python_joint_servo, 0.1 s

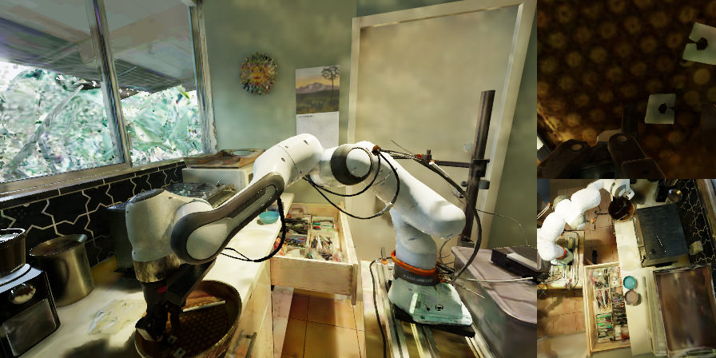R joints 25 47 20 -69 -17 114 39, 594 465 33, -1 0 -100, -11 99 0, 42. Camera 202 768 495, 36 -91 -21, -93 -36 -4
arm.servo_j([0.431, 0.829, 0.355, -1.196, -0.302, 1.995, 0.686])
arm.gripper.move(0.042)

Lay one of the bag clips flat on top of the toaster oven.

arm.servo_j([0.431, 0.830, 0.354, -1.202, -0.307, 2.003, 0.689])
